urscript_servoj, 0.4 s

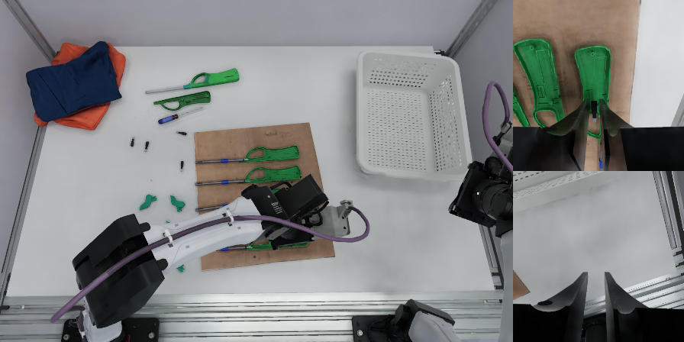R joints -22 65 62 -57 1 0, 226 -400 185, 45 -20 -87, -40 -92 1, 20. L joints -61 115 83 -37 9 25, 201 -66 46, 2 -39 -92, -100 -5 0, 6. Camera 10 10 870, 39 -2 -92, -1 -100 1
servoj([-0.3896, 1.1286, 1.0793, -1.0031, 0.0116, 0.0045]) # right
rq_move(199) # right
servoj([-1.0594, 1.9994, 1.4462, -0.6520, 0.1626, 0.4352]) # left
rq_move(239) # left

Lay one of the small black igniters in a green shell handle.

rq_move(203) # right
servoj([-1.0586, 2.0103, 1.3874, -0.5569, 0.1810, 0.4493]) # left
rq_move(255) # left
